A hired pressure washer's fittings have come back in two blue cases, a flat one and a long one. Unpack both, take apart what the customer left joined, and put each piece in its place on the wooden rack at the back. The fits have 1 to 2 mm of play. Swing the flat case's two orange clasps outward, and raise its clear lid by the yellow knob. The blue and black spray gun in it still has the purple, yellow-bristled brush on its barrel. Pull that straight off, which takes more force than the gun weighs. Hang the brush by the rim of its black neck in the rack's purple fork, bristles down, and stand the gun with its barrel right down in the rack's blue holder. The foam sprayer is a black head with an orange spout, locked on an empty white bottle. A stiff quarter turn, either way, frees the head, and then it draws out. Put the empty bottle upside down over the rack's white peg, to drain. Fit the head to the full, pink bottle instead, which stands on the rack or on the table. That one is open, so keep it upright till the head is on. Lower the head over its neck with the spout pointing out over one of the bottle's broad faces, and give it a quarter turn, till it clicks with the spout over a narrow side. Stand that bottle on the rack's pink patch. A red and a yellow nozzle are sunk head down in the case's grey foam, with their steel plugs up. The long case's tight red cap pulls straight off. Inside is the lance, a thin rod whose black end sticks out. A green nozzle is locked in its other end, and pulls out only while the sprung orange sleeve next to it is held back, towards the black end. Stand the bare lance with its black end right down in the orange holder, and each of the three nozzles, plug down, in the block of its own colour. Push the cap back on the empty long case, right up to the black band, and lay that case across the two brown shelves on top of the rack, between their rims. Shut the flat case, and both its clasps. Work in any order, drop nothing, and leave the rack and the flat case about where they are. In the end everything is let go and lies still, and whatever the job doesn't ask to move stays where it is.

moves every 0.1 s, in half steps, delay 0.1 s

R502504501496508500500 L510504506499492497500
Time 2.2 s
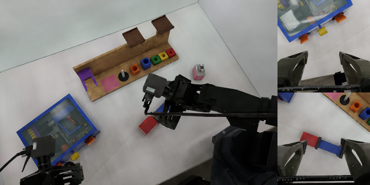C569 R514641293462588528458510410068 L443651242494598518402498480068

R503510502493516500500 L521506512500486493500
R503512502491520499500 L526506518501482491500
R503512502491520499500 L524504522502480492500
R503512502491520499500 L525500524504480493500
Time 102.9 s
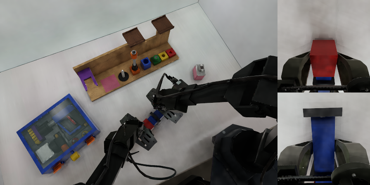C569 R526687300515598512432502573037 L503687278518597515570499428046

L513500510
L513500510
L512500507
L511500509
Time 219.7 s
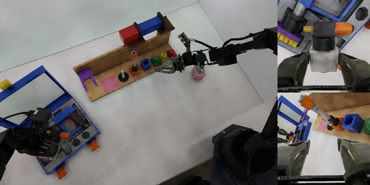C569 R517664338408539501467425443055 L418670259502600496403503522058

R483476478490498508500 L504482521505490503490
R482476475490496508500 L505482524505490503490
R479476476490496508500 L506482522505486503490
R477476472488496509500 L507480523505484503490
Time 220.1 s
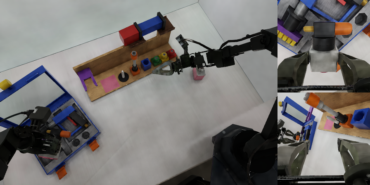C569 R514662334407536497471419449055 L419670260502600496401503514058

R476476470488496509500 L507480523505484503490
R477478468485496510500 L506480525505486503490
R484482476489496507500 L505480524505490503490
R482482475489496507500 L506480522505490503490
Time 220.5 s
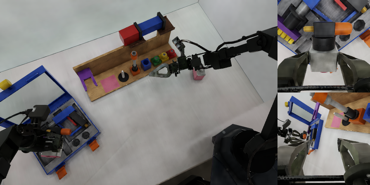C569 R510660330405531492475414455055 L421669261502600496400502503058

R481484473487496506500 L507480523505486503490
R479484469485496510500 L509480524505484503490
R477486468483494509500 L509482524505484503490
R477486468483494509500 L508480526505484503490
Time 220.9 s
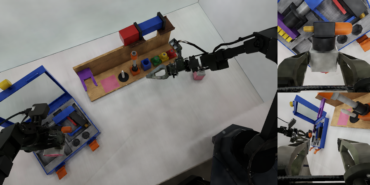C569 R507658326405527488479410461055 L423669263502600495400502493058

R477488468483494509500 L510480527505484503490
R477488468481494508500 L511480528505484503490
R479488469481494508500 L512480526505482503490
R477486468481494508500 L512480526505482503490
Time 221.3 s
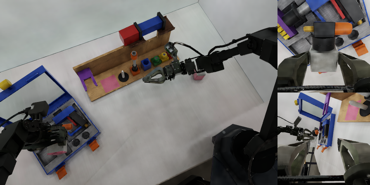C569 R503657321404522482484406470055 L425668264502600495402501482058

R480486474484494507500 L511480525505486503490
R480488474484494507500 L511480525505484503490
R478488475483494509500 L511480528505482503490
R476486474480492509500 L516480528505480503490
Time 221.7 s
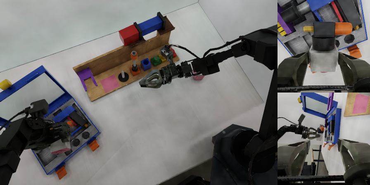C569 R500656316404517477488403480055 L428667266502600495404501470058

R475484476481492508500 L516480528503480502490
R474484477480492509500 L519480530503478502490
R473484479479492511500 L522480529503476502490
R473484479477492512500 L524482530502474504490
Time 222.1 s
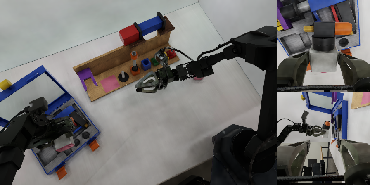C569 R496655312405510471492401493055 L431666268502600494410500456058

R479484488485494510500 L515486525502484504490
R488488493494496506500 L518488525503484502490
R495488501 L520486526503478502490
R499490502 L525486529502474504490
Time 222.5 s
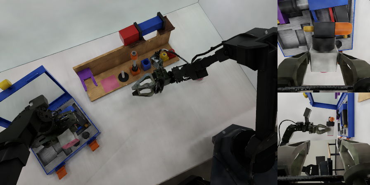C569 R493654309406504467495400501055 L435664271502600494417499444058

R498492503 L528488531502474504490
R498492503 L528488531502474504490
R499492502 L526488530503474502490
R499496502 L516492524502484501490
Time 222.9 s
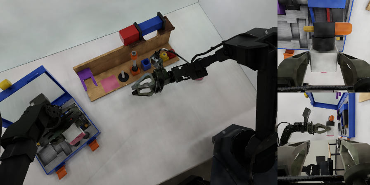C569 R493654309406504467496400501055 L439663274502600495429498430058

L518490525502484501490
L522492525501478503490
L527490528502474504490
L522492522503484502490
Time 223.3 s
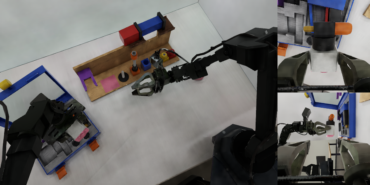C569 R493654309406503467496400501055 L443662277502600495440497420058

L519490523503486502490
L522490525501480503490
L526488530502474504490
L522492522502484501490
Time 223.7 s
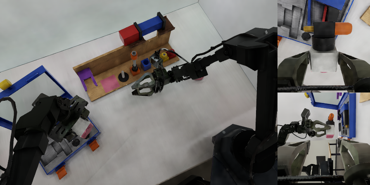C569 R493654310406503467496400501055 L446661279502600495452496412058

L521490524503484502490
L522490525503478502490
L526490527502474504490
L523492523501486503490
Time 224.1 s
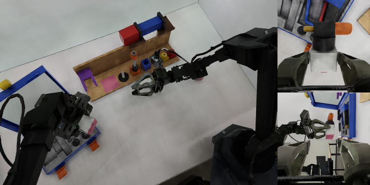C569 R493654310406503467496400501055 L450661281502600495465496406058

L523490523502486501490
L522490525503478502490
L527488528503474502490
L522490522503484502490
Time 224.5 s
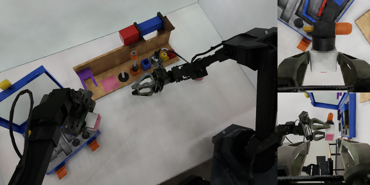C569 R493654310406503467496400501055 L454660284502600495478495402058

L522492522503484502490
L523490523502478504490
L529488526501474503490
L523490521502486501490
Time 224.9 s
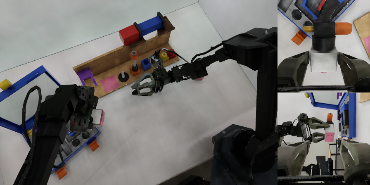C569 R493654310406503467496400501055 L458659286501600495493495400058

L522490522503484502490
L523490523503478502490
L529488526503474502490
L531488526503474502490
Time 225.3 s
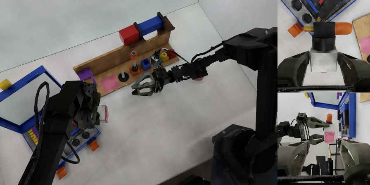C569 R493654310406503467496400501055 L461658289501600495507495400058

L531488526503472502490
L531488526503474502490
L530488525503474502490
L530488525503474502490
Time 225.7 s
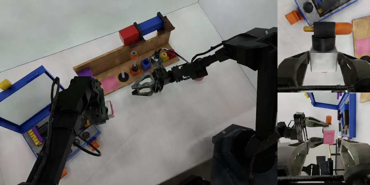C569 R493654310406503467496400501055 L466657292501600496525496403058

L527488525503474502490
L526488523503476502490
L524488522502478501490
L523488521503480502490
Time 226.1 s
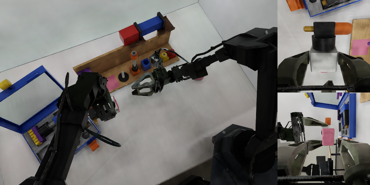C569 R493654310406503467496400501055 L470657295501600497542497409058

L521488520503482502490
L516490516503490502490
L514490515502490501490
L514490515502488501490
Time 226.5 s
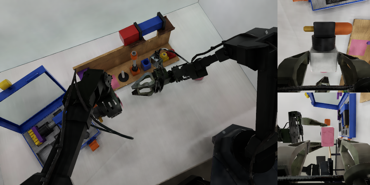C569 R493654310406503467496400501055 L473656296501600497552497414058

L514490515502486501490
L517488515504488500490
L515488514504490500490
L515490514504490500490
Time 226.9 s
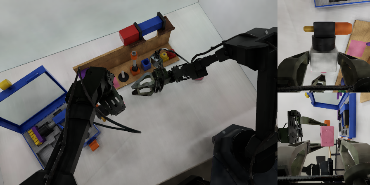C569 R493654310406503467496400501055 L475656297501600497559497419058

L512488514504492500490
L513490513502492501490
L513490513502490501490
L515490514502490501490
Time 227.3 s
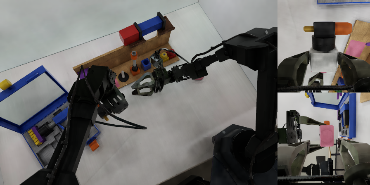C569 R493654310406503467496400501055 L476655298501600498564498424058

L515488514504490500490
L515490514504490500490
L515490514504490500490
L515488514504490500490
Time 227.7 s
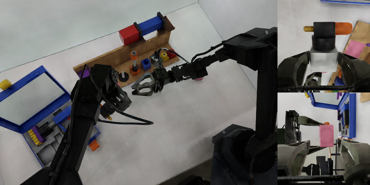C569 R493654310406503467496400501055 L478655299501600498570498429058

L512488514504492500490
L507490511
L507490509
L507492509
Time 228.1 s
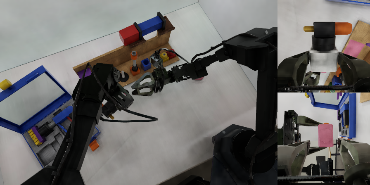C569 R492654310406503467496400501055 L479655300501600499573498432058

L505492508
L505492508
L506492506
L502496504
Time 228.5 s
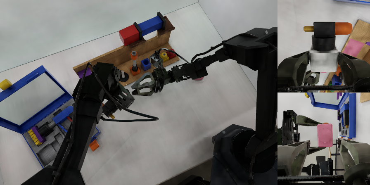C569 R492654310406503467496400501055 L479654301501600500573499432058

hold
hold
hold
R490502494
R478500489
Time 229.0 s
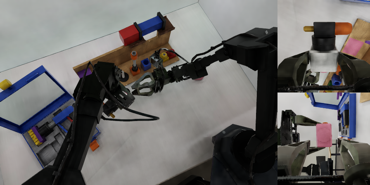C569 R492653310406503467496400501055 L479654301501600500573499432058

R481502489
R477502491
R475502495
R475502495
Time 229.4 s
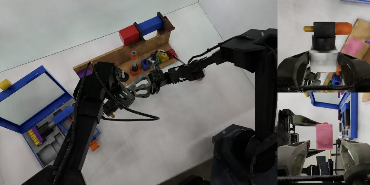C569 R489653308406503467496400501055 L479654301501600500573499432058

R474502494
R470504491
R474506494
R481506493
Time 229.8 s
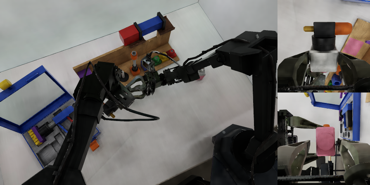C569 R484653306406503467497400500055 L479654301501600500573499432058

R488508497
R493508500
R497508501
R499508502
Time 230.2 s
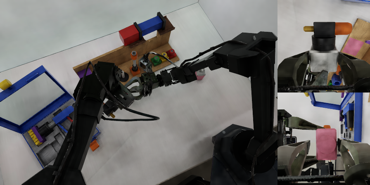C569 R482653305406503467497400500055 L479654301501600500573499432058

R501508503
R501510503
R501508503
R502508501497500498460
R502506501498500499460
R500504500500500500460
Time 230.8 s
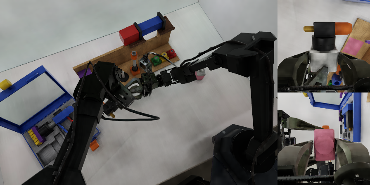C569 R482653305406503467496400501040 L480653301501600500573499432058

R500500500500500500464
R500500500500500500464
R500500500500500500464
L498500499499500502514
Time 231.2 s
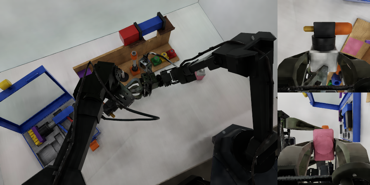C569 R482654305406503467496400501038 L480653301501600500573499432058

L499500497499500502511
L499500497500500500510
hold
hold
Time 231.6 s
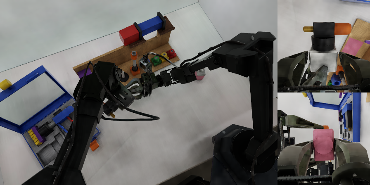C569 R482654305406503467496400501038 L479653301501600500573500432067

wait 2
L499490497
L499476497
L499466497
L501454503
L500462507
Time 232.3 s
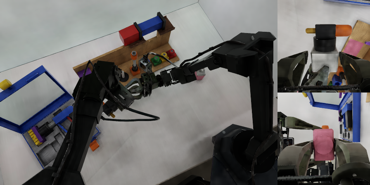C569 R482654305406503467496400501038 L479652300500600498573499432068

L501472510
L500482507
L497480498514510504500
L494478487524520510500
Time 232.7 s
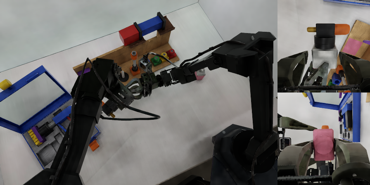C569 R482654305406503467496400501038 L479649300500600499573499431068

L493480480531528514500
L495486474533532515500
L492488474531532514500
L491490476531534514500
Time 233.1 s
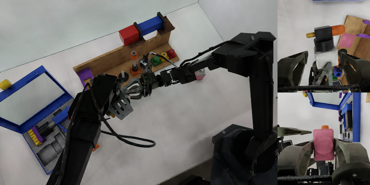C569 R482654305406503467496400501038 L478646296495598517561517423068

L489494479531534514500
L489496479530534513500
L488496481530534513500
L488496481528534515500
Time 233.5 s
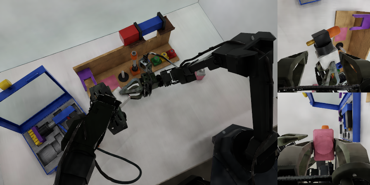C569 R482654305406503467496400501038 L476645292493593537543536417068

L490498482530534513500
L490502482530536513500
L487502483530536513481
L481504484530534513481
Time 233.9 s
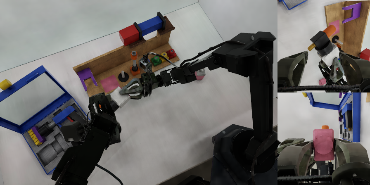C569 R482654305406503467496400501038 L475644289497584554523554419064

L479504485530534513489
L479506488530534513500
L479508488528534512500
L479510488528534512500
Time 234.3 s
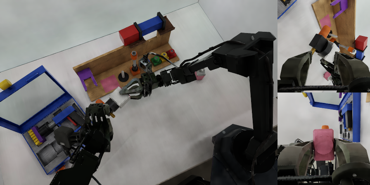C569 R482654305406503467496400501038 L472644287504572569504569428049

L478510489529534510500
L478514489529532506500
L480518490528534503500
L483524490527534502500
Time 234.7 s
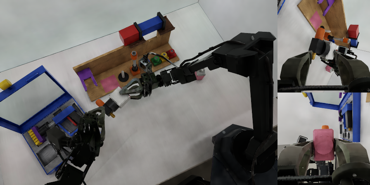C569 R482654305406503467496400501038 L469643285517558580487582444049

L485528491527534498500
L488528493526532492500
L491524492516522493500
L494522494515518490500
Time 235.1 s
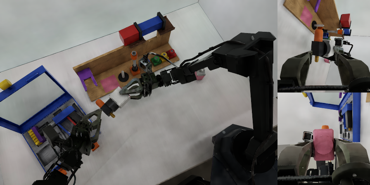C569 R482654305406503467496400501038 L466646285534543584480590462049

L496524495516520489500
L492522498516518489500
L489516503517516487500
L494514506519516488500
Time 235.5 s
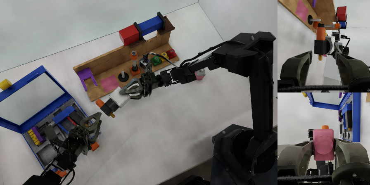C569 R482654305406503467496400501038 L466649283546533583483595472049

L494514506517514487500
L492512505515512490500
L495512504513510489500
L495512504514510488500
